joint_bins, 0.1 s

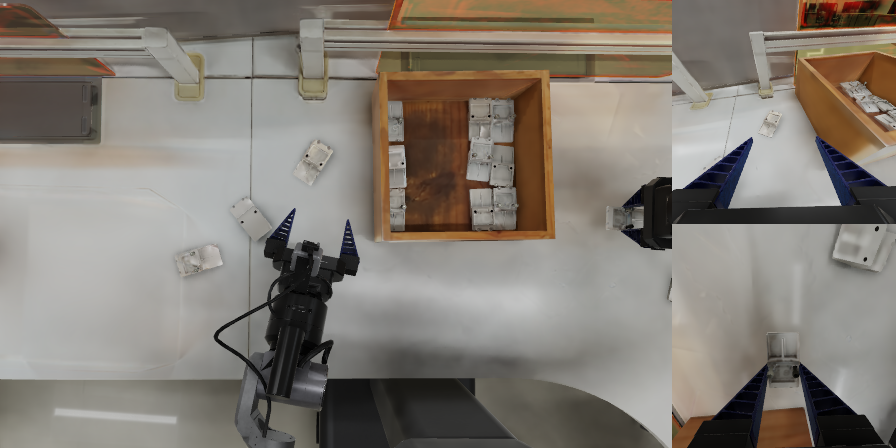R joints -42 -67 48 -85 -72 72 29, 358 -367 65, -1 -7 -100, -100 5 1, 45. L joints 28 20 -10 -121 16 16 93, 352 215 116, 90 -19 -39, -20 -98 0, 95. Camera 303 204 952, 5 -2 -100, 0 -100 2

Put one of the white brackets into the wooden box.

124 127 128 121 128 134 123 69 124 130 130 124 129 142 126 222
